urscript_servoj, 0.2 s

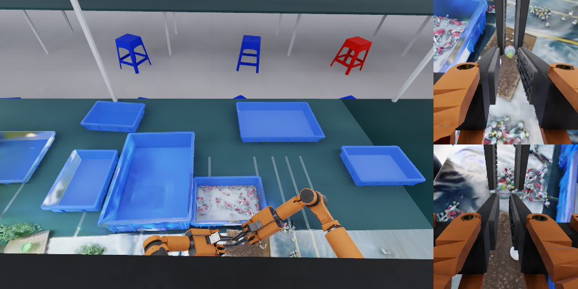R joints 116 -77 -112 -64 62 89 -96, 310 -96 133, -20 64 -74, 95 30 1, 10. L joints -78 -90 148 -98 -6 46 21, 302 -64 143, 23 -71 -67, -95 -31 1, 18. Torso joints 160. Base. Camera 52 -2 971, 67 -1 -74, 1 -100 2
servoj([2.0333, -1.3489, -1.9550, -1.1237, 1.0881, 1.5587, -1.6725]) # right
rq_move(220) # right
servoj([-1.3684, -1.5633, 2.5792, -1.7151, -0.1076, 0.8000, 0.3659]) # left
rq_move(193) # left
set_torso([0.160])
set_base([0.000, 0.000, 0.0000])

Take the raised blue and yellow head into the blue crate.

servoj([2.0334, -1.3489, -1.9549, -1.1237, 1.0856, 1.5587, -1.6672]) # right
rq_move(255) # right
servoj([-1.3560, -1.5764, 2.5619, -1.7161, -0.1140, 0.8091, 0.3933]) # left
rq_move(255) # left
set_base([0.000, 0.000, 0.0001])
